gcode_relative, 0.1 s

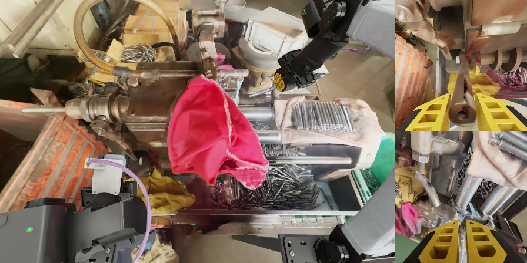R 432 -238 124, 18 19 -96, -91 -35 -24, 4. L 149 191 83, 67 3 -75, -2 -100 -7, 26. Camera 48 1 539, 48 1 -88, 1 -100 -1

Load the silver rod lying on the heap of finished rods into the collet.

T1 G91 G1 X0.1 Y1.1 Z-1.1 A0.0 B0.0 C0.0 S0.5
T2 G91 G1 X0.0 Y0.0 Z0.0 A0.0 B0.0 C0.0 S0.0
